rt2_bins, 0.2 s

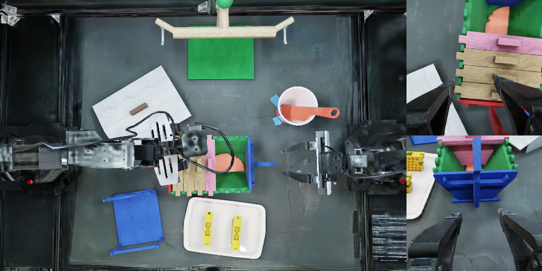R -12 -189 95, -1 90 -43, 100 1 0, 44. L 29 65 139, 8 -43 -90, -99 -17 -1, 49. Camera 5 0 900, 7 2 -100, -1 -100 -2

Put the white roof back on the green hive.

0 128 128 128 128 128 128 76 142 146 126 128 128 141 78
